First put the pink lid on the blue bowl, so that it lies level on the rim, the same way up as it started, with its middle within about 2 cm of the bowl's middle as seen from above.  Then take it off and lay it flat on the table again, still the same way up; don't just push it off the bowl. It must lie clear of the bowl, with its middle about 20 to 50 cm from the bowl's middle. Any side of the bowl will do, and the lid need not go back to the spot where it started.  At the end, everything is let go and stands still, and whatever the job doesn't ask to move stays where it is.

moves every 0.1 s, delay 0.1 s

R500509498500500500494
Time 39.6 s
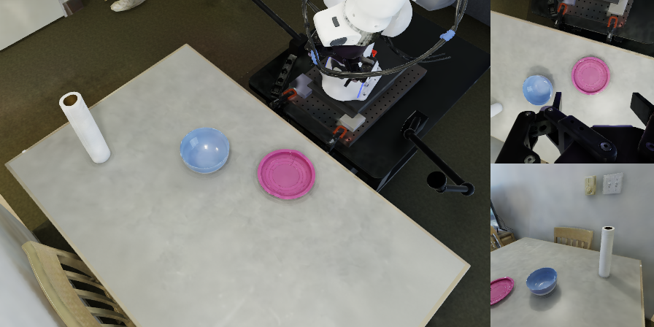C559 R548688427486597521585522452088e607624522

R500518497499500500494
R501538493498500499490
R502555490497500498494
R504572487495500497489
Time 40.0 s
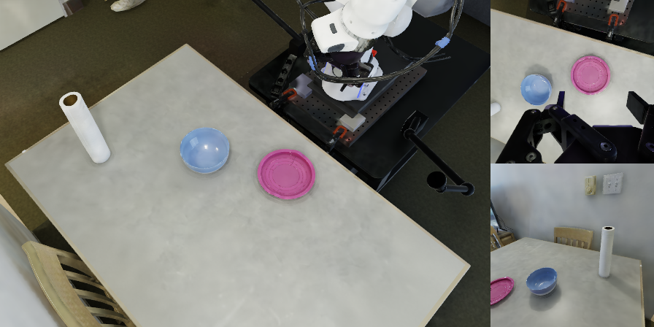C559 R548696426487597520586521453076e606624521

R505583486494500496494
R506589485493500495491
R507590485493501495495
R507590485492501494488
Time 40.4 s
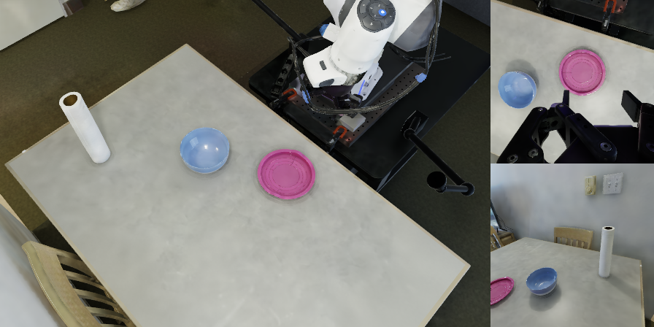C559 R548721421490599514587515453064e603622516

R507589485492501494493
R506589484492501494488
R506589484493501494494
R507589483494500494490
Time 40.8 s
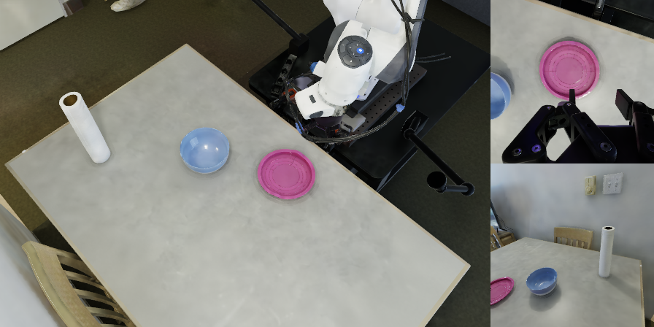C559 R548748417494600505588507453051e594620505

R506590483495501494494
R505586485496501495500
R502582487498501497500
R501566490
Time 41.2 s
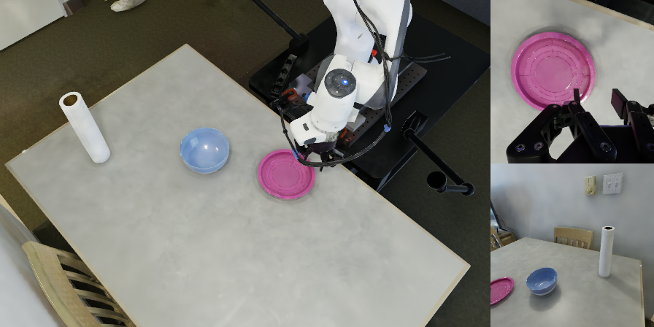C559 R550773414498600500589502454045e580622487

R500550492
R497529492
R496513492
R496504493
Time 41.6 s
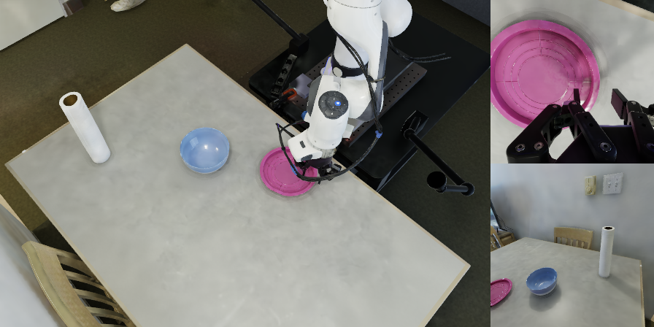C559 R551786413501600501589500453045e569626475

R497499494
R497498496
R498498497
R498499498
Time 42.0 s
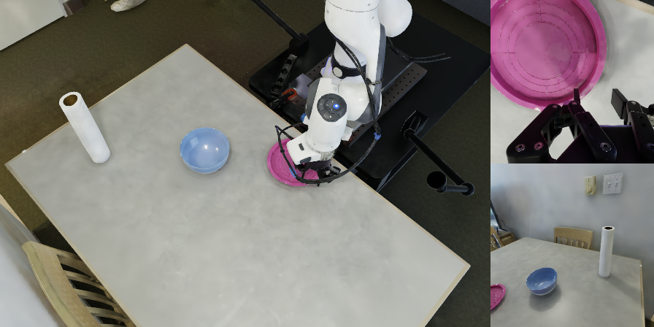C559 R550786412500600500588500453045e568627474

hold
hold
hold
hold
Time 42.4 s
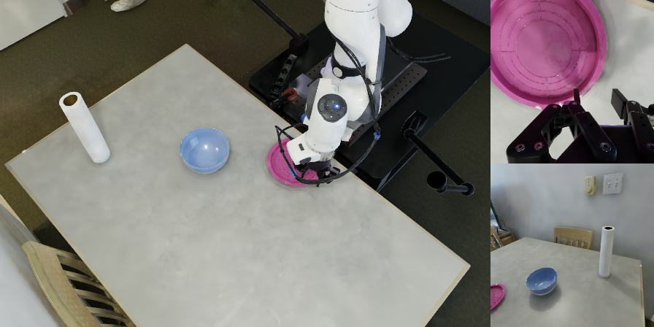C559 R550786412500600500588500453045e568627474

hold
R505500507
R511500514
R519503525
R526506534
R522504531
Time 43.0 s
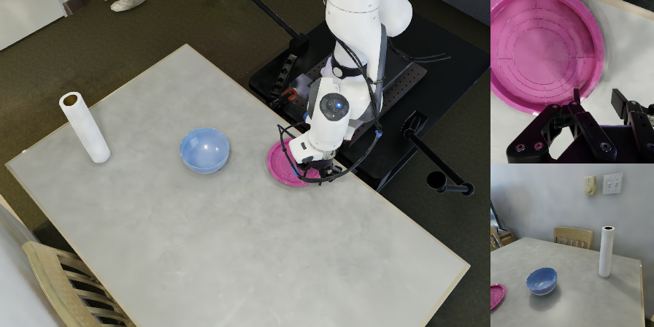C559 R554788416501600501588500453045e568627473

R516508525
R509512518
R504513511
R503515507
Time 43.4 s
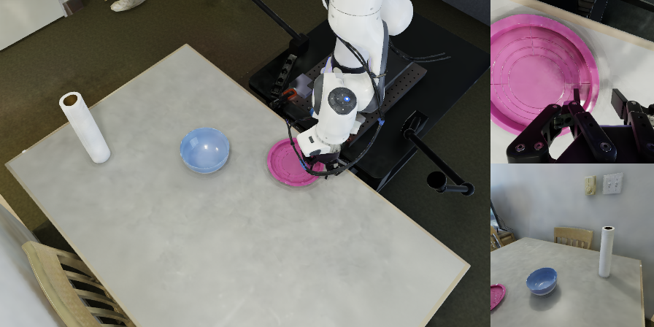C559 R558791421499600500588501453045e569627472

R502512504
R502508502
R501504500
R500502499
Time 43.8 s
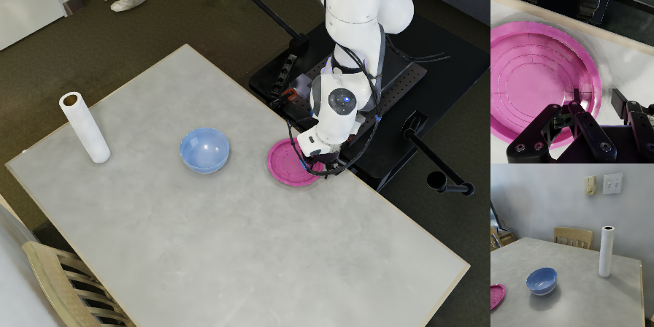C559 R558793423500600500588501453045e568629470

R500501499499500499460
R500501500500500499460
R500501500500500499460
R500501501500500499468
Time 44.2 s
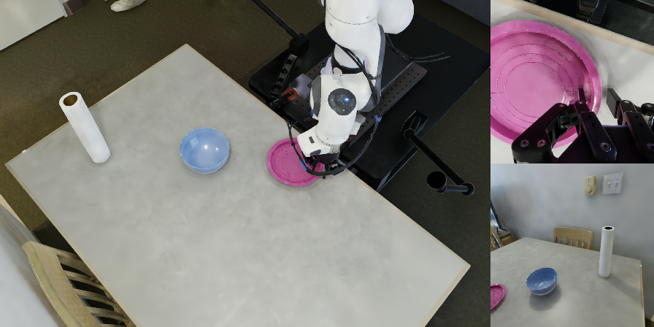C559 R558793422500600500588500453024e568629469

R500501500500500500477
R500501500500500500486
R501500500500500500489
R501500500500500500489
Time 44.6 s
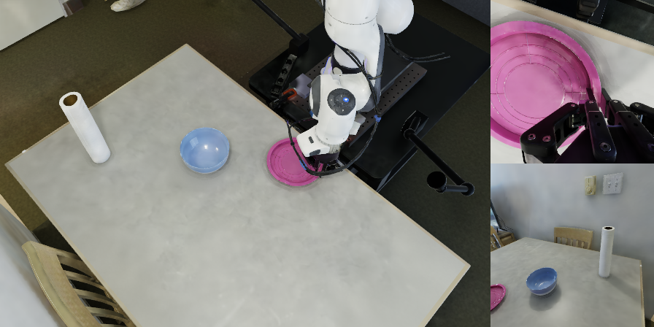C559 R558794423500600500588500452012e568629470

R501500500500500500489
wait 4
R500492500
R500483500
R493465501
R485448504
R471434509
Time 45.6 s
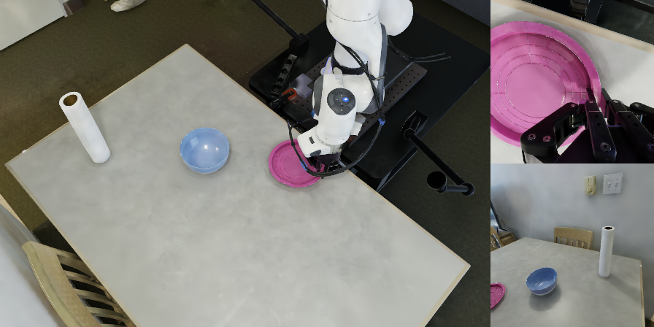C559 R559789420503600499587497451011e571626475

R462428514501498503490
R463435516501498504490
R469444516501498503490
R481463514
